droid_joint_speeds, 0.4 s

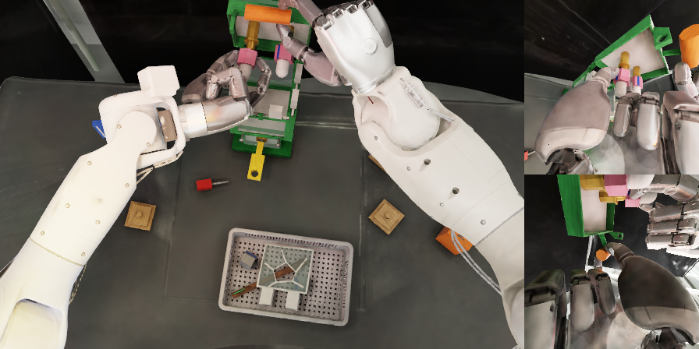R joints 86 -30 -1 65 -95 -43 6, 651 -12 379, 63 72 -30, -49 7 -87, 19, tips -46 -79 197, -44 -106 196, -25 -77 96, -5 -80 91, 13 -87 82. L joints 60 -27 40 68 118 -45 -8, 644 42 279, 94 -35 3, -35 -94 6, 26, tips -45 78 195, -44 113 195, -25 77 98, -4 79 93, 14 85 83. Camera 237 13 950, 30 0 -95, 1 -100 0

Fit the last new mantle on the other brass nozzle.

[0.00, 0.00, 0.00, 0.00, 0.00, 0.00, 0.00, 1.00, 0.000, 0.000, 0.000, 0.000, 0.000, 0.000, 0.000, 0.000, 0.000, 0.000, 0.000, 0.000, 0.000, 0.000, 0.000, 0.14, -0.02, -0.21, -0.09, 0.09, 0.06, -0.10, 0.89, 0.000, 0.000, 0.000, 0.000, 0.000, 0.000, 0.000, 0.000, 0.000, 0.000, 0.000, 0.000, 0.000, 0.000, 0.000]
